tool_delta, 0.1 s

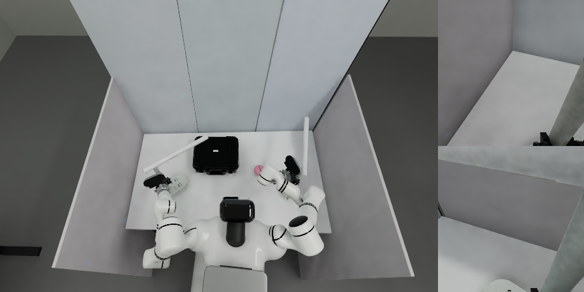R 398 1245 492, 62 75 25, 37 1 -93, 21. L -325 1270 497, -26 72 65, 92 -2 39, 21. Camera 1473, -1 87 49, 100 1 0

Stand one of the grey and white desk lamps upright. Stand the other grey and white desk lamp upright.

R489503509499499499479 L491498508500499502479
